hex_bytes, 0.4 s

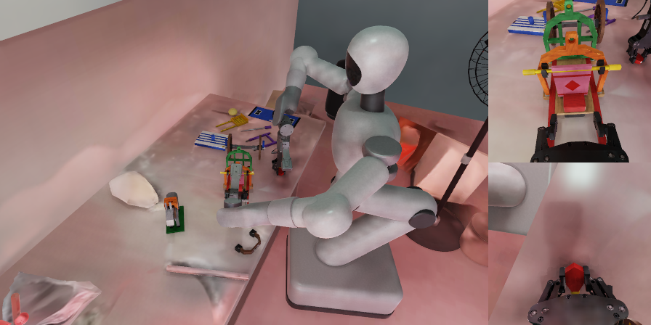R 176 997 1060, 1 100 -7, -99 0 -11, 26. L -32 926 863, 3 51 86, 100 0 -4, 55. Camera 1016, 0 66 75, 100 0 0

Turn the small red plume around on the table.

7F980A83D7FA7FA7FAFFF80080080080080080037D
